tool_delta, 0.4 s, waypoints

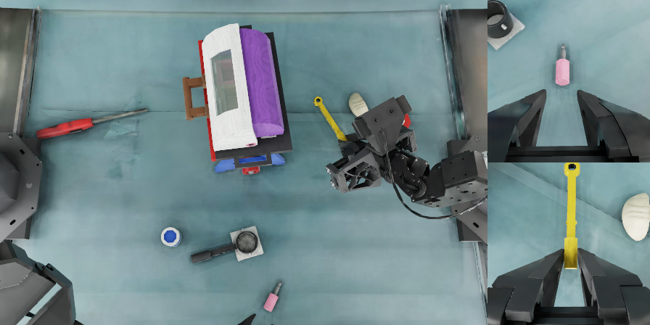R 188 736 237, -35 73 59, 87 1 50, 11. L 29 738 -79, 37 65 67, 88 0 -48, 28. Camera 783, 0 97 26, 100 0 0

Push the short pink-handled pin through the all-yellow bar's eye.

R500500500500500500489 L500500542500501501502
